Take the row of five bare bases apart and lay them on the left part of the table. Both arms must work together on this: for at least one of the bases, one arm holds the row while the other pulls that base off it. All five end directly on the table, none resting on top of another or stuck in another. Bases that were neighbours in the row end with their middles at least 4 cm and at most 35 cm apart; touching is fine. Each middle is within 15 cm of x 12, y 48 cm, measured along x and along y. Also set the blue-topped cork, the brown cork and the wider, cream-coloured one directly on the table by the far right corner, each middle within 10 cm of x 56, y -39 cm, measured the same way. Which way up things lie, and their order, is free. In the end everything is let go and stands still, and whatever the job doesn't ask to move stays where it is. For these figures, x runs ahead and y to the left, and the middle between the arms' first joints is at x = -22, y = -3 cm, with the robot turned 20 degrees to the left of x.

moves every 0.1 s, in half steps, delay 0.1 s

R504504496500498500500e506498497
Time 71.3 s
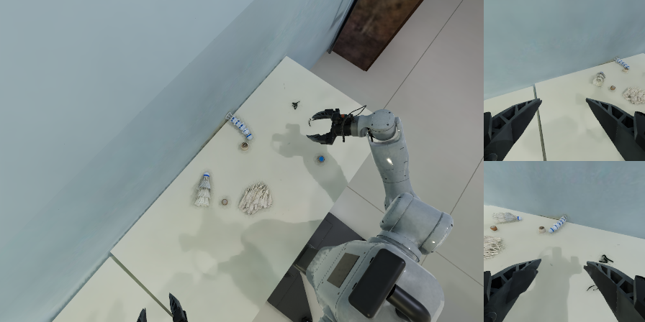C575 R568731350422557523530502595080e643716264 L436701198462559572588500547079e526692118

R513516485500490497500e520488495
R529534470500482494500e539476489
R545548458502476493500e556464484
R560556447500472492500e566452480
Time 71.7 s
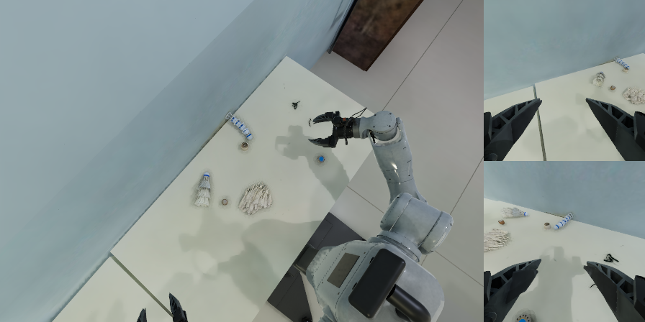C575 R572735345420558515518500598080e648712263 L436701198462559572588500547079e526692118

R572558439499470490500e570442481
R577552436497470491500e570434484
R577544436497472494500e564430487
R574536442499474496500e555432492
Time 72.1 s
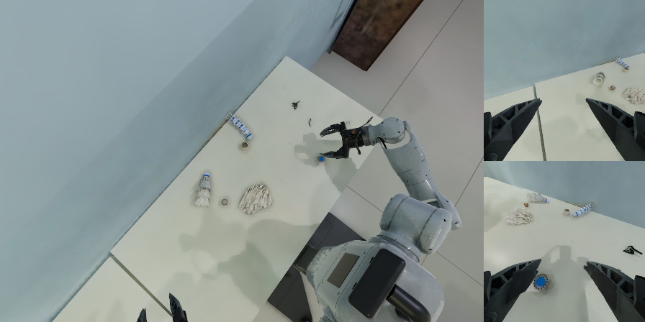C575 R585744333420560498496499600080e660701260 L436701198462559572588500547079e526692118

R567528449499478496500e543440496
R554518461497484497500e531452498
R533510477497490497500e518470502
R517506492e508486503
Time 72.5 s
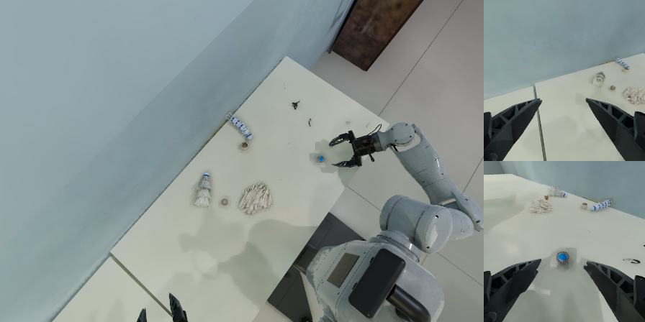C575 R595748325422561488484500599080e667692259 L436701198462559572588500547079e526692118

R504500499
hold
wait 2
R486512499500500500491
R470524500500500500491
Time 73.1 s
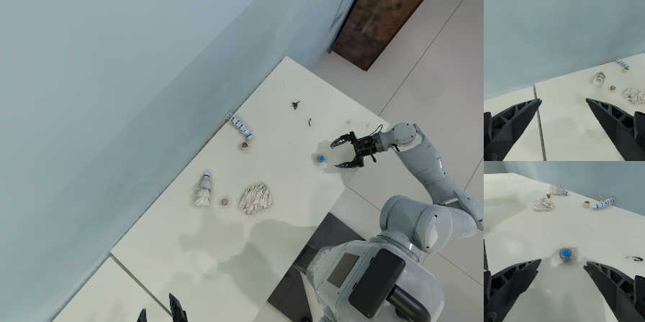C575 R595749325422562488484500599077e668691260 L436701198462559572588500547079e526692118

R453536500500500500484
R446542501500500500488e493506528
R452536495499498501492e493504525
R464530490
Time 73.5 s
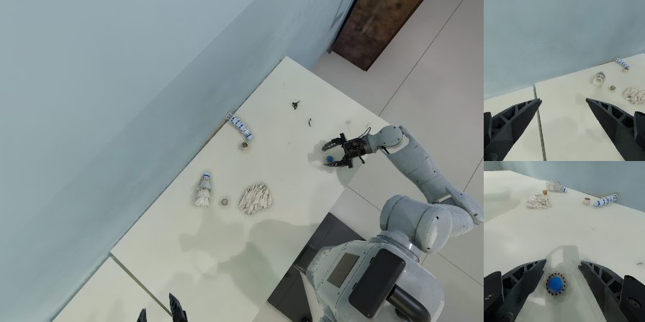C575 R586756324422562487484500599060e666693263 L436701198462559572588500547079e526692118

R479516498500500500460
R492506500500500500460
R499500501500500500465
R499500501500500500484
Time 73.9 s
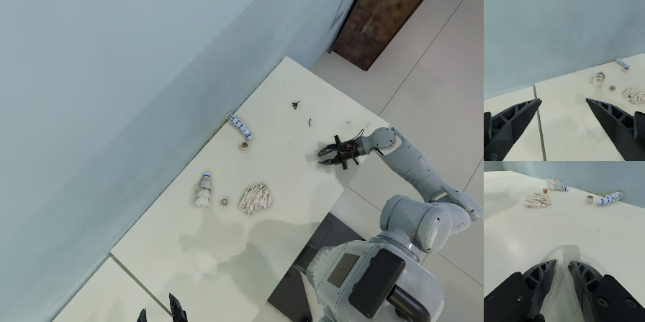C575 R584758324422561487484500599017e665694264 L436701198462559572588500547079e526692118

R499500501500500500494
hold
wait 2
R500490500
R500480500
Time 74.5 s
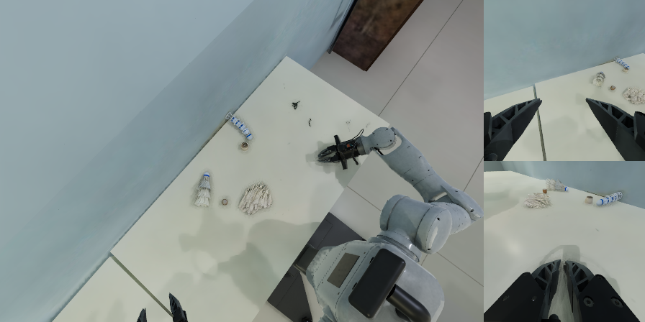C575 R584758324422561487484501599012e666694264 L436701198462559572588500547079e526692118

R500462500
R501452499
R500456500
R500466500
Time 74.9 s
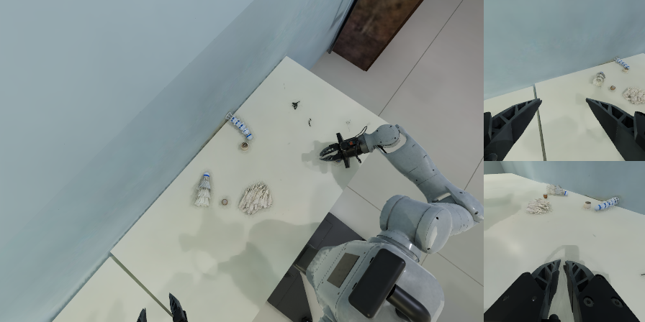C575 R584749324422561487484501599012e667692264 L436701198462559572588500547079e526692118

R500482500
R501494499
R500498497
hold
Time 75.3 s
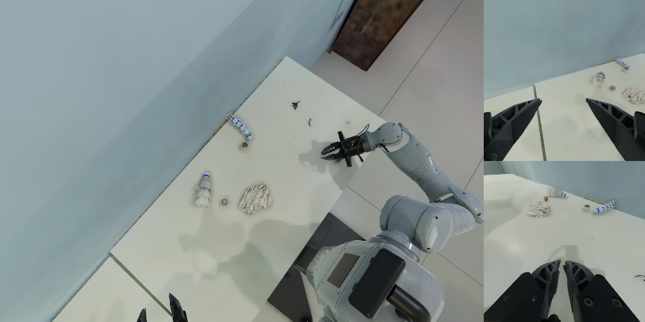C575 R584748324422561487484500599012e667691263 L436701198462559572588500547079e526692118

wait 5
R517500501500500500508
R537502501500500500508
R558504503500502500518
R568504505500502500514
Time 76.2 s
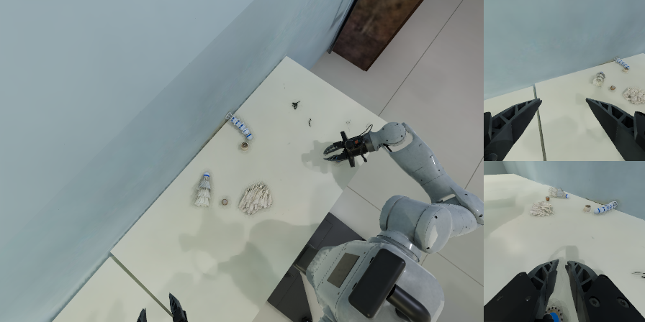C575 R589747324422561486483500599024e669689262 L436701198462559572588500547079e526692118

R575504507501502499521e519466494
R572504507500502497514e520460498
R549508503499502496508
R538506503499502499513
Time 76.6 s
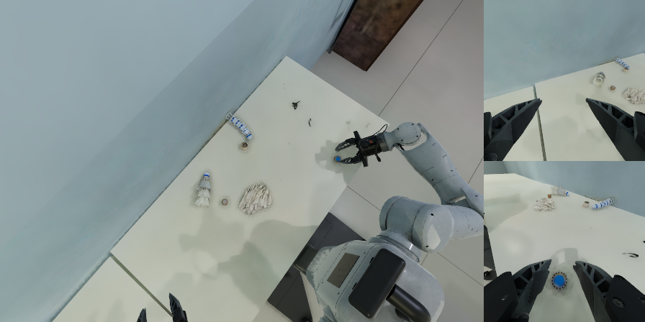C575 R602748325422561487484500599047e671684260 L436701198462559572588500547079e526692118

R537502501500500500512e511472506
R539502504500500500507e514466509
R535506503
R521504502
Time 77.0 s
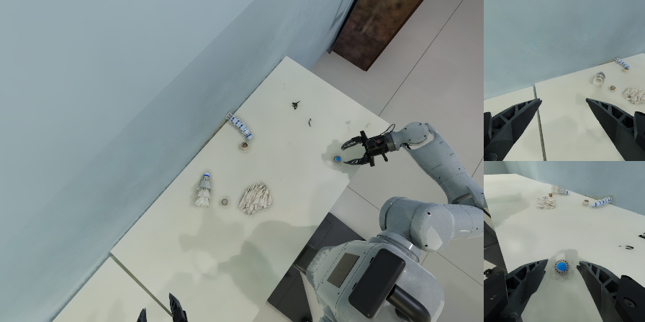C575 R608748325422561487483500599056e673681261 L436701198462559572588500547079e526692118

R515502502
R515500502e507478507
R517502503e508476509
R517504501
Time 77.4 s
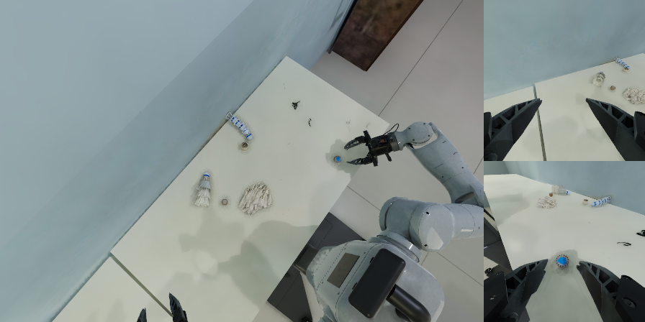C575 R611748325422561487483500599056e673679262 L436701198462559572588500547079e526692118

R514502501
R511502500
R513502502
R510502502
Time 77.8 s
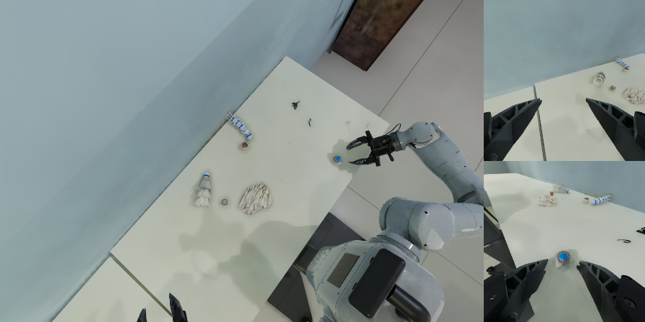C575 R613748325422561487483500599056e674677262 L436701198462559572588500547079e526692118

R506500503
Re503490503
hold
R503504500
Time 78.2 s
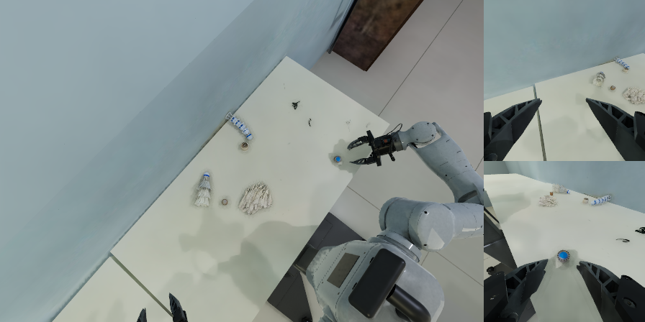C575 R613748325422561487483500599056e674677262 L436701198462559572588500547079e526692118

hold
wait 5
R487512498
R475524496
R458536493
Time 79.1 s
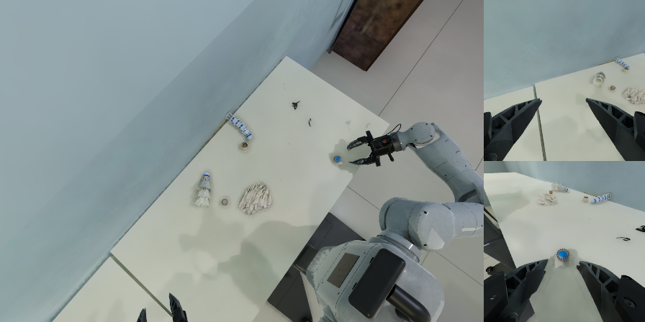C575 R612751325422562488484500599056e674677263 L436701198462559572588500547079e526692118

R446540492
R452534493
R462524492
R479512495500500500460
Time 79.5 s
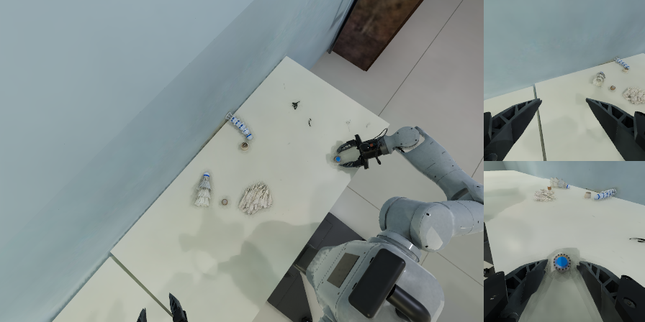C575 R603758324422562487484500599050e672680265 L436701198462559572588500547079e526692118

R489502497500500500460
R497498500500500500468
R497498500500500500483
R497498500500500500483
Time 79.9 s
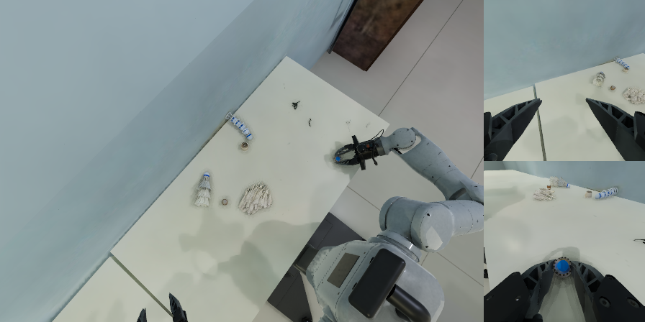C575 R603758324422562487484500599029e672681265 L436701198462559572588500547079e526692118

R497498500500500500483
R500480500
R500462500
R500440500
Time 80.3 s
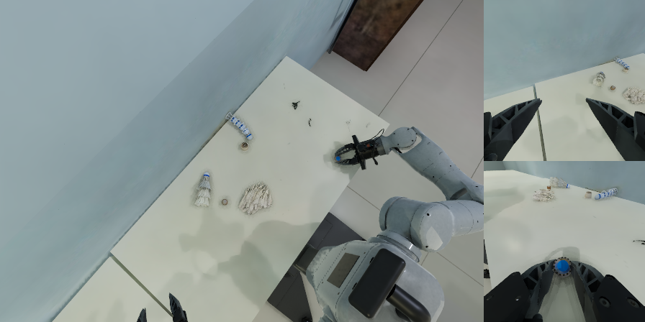C575 R602755324422562487484500599029e673679265 L436701198462559572588500547079e526692118

R499430499
R500426500
R501426499
R501426499e504494477
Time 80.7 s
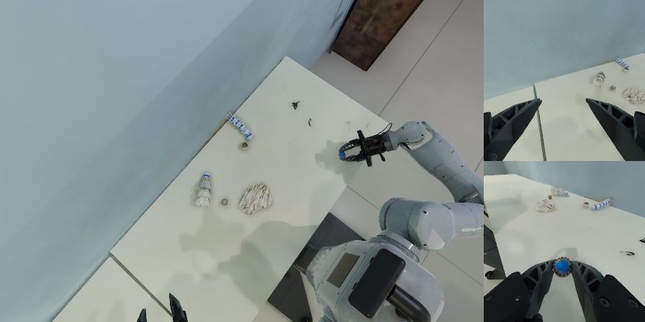C575 R602741324422562487484501599029e674675261 L436701198462559572588500547079e526692118

R501426499e502498479
R499436501
R499446501
R500470500
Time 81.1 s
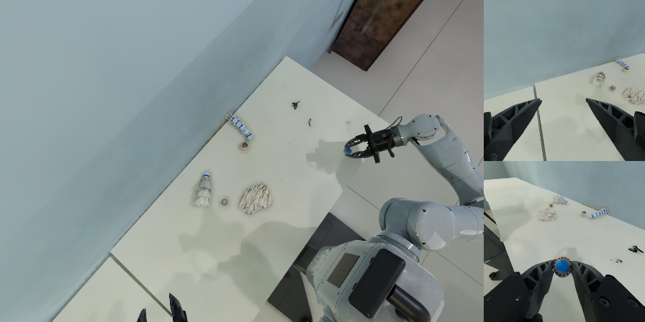C575 R602728324422562487484500599029e675674259 L436701198462559572588500547079e526692118

R500488500
hold
hold
R491502514500504500490
R482504528500508500490
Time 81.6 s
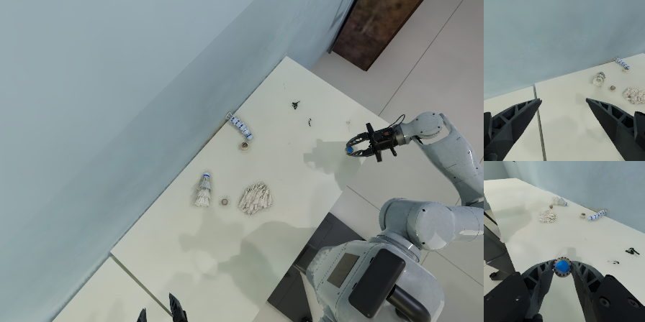C575 R602727325422562489486500599029e675674260 L436701198462559572588500547079e526692118

R467508544501512501490
R463512554501514501490
R458512558499516501490
R458512561499516501490
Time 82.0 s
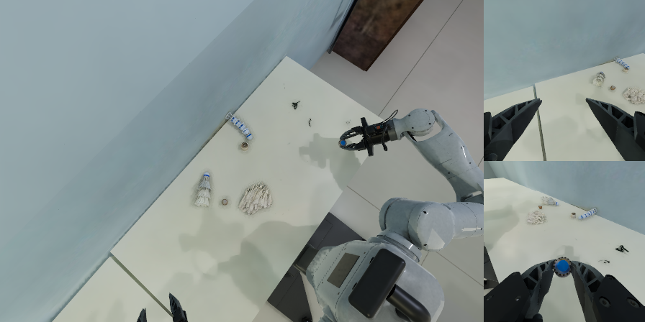C575 R594730337421562498498500600029e673676266 L436701198462559572588500547079e526692118

R460512559500516500490e483524540
R460512559500516500490e483524540
R457510562501516501490
R457512562501516501490
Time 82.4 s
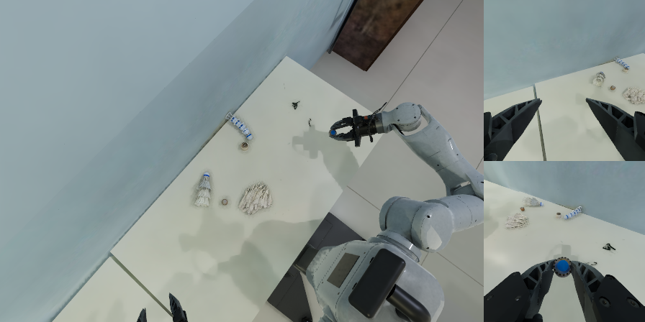C575 R586733349422562508510500600029e670680274 L436701198462559572588500547079e526692118

R457512559500516500490
R458512558500516500490
R457510559501514501490
R458512561500516500490
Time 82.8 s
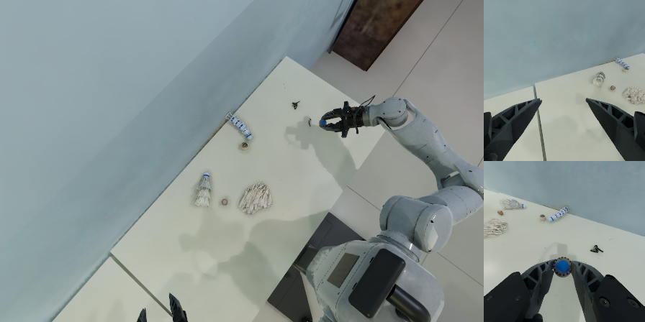C575 R579735360423562516520500598029e667681282 L436701198462559572588500547079e526692118

R458512561500516500490
R458510561501516501490
R458510561500516500490
R458510561500516500490
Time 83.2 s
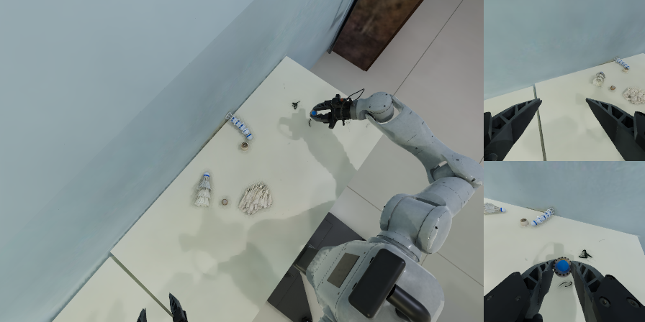C575 R571738373426562526534500594029e661682292 L436701198462559572588500547079e526692118

R458508561501516501490
R458510561500516500490
R457510562500516500490
R455506564501516501490
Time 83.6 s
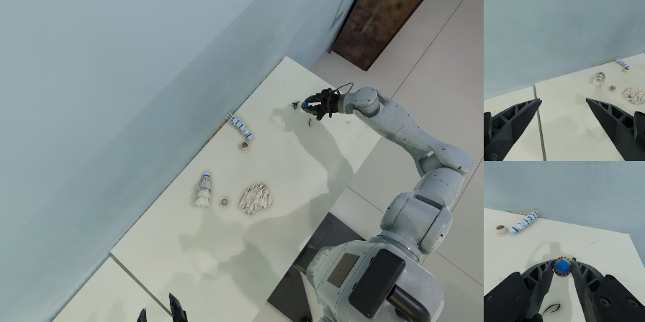C575 R564741384429562534544500590029e654684299 L436701198462559572588500547079e526692118

R457506562501516501490
R455504564501516501490
R455506564501516501490
R452506563500516503490
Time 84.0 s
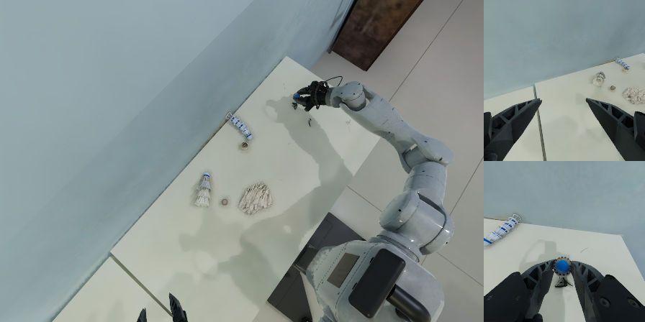C575 R556744398435562543555500584029e641689306 L436701198462559572588500547079e526692118

R452506563500518503490
R452504563500518503490
R451504562500516503490
R451506562501518501490
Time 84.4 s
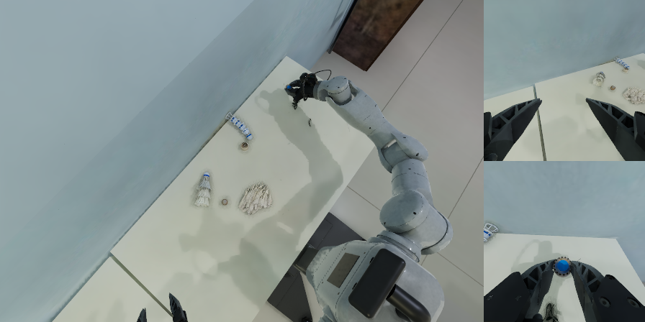C575 R549746409440562550564500577029e628694310 L436701198462559572588500547079e526692118

R453510561501518501490
R453514558500514503490
R463530545500510503490
R471544533
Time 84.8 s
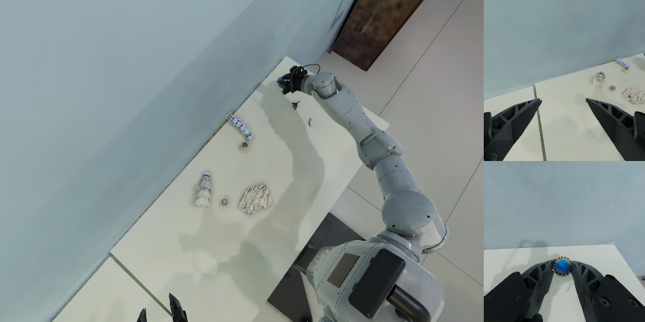C575 R541750420445561557571499570029e612694314 L436701198462559572588500547079e526692118

R484546515
R491534505
R494514503500500500521
R496508498500500500521
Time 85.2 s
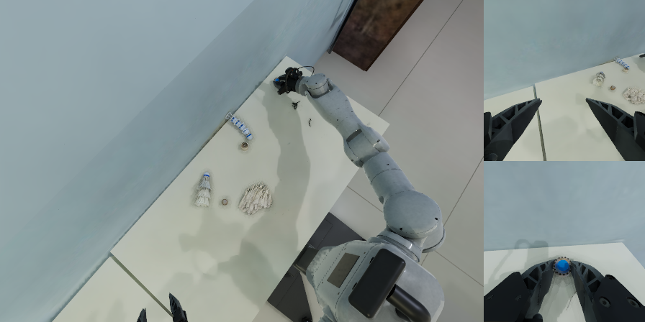C575 R540758422445562557572500570032e602693316 L436701198462559572588500547079e526692118

R494498500500500500516
hold
hold
hold
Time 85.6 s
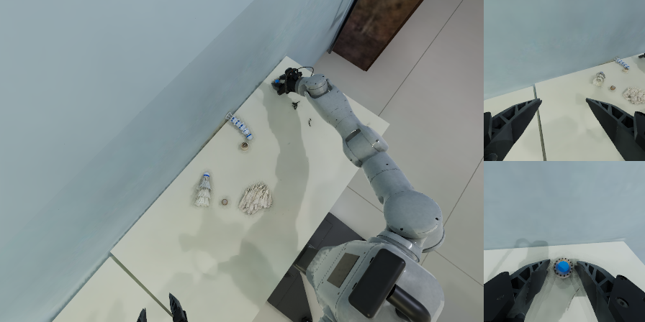C575 R540758422445562557572500570048e602693316 L436701198462559572588500547079e526692118

hold
R500486497
R504472496
R509454495501500501508
R514446495501500501508
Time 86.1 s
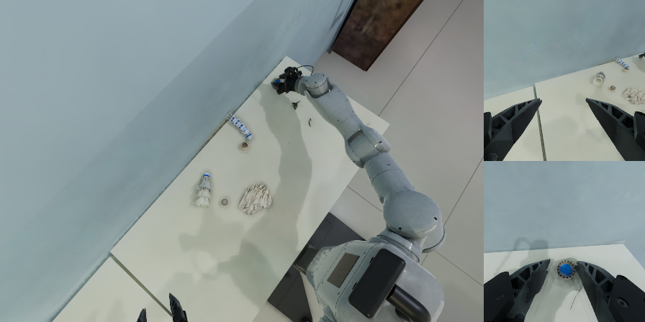C575 R540753421445562556572500569051e606693315 L436701198462559572588500547079e526692118

R513452493501498501519
R512460495500500500515
R507480496500500500508
R503490500
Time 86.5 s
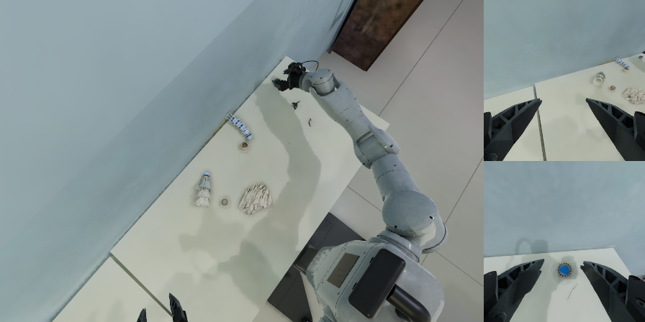C575 R541745420445562556572500570069e612694315 L436701198462559572588500547079e526692118

R504500502
hold
hold
hold
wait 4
